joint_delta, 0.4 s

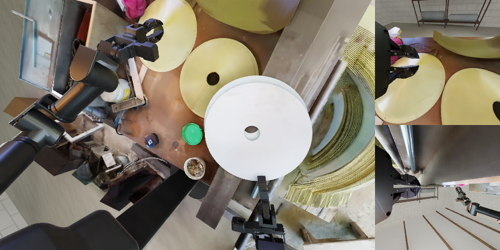R joints 5 -52 57 -66 58 -7 -70, 270 -262 107, 76 65 1, -1 0 100, 3. L joints -14 39 -29 -88 -45 31 -39, 543 370 117, 61 10 -78, -77 -14 -62, 22. Camera 468 -117 707, -30 28 -91, 48 -79 -40

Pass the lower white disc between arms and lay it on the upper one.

R500500500500500500500497 L451496502686539375575501
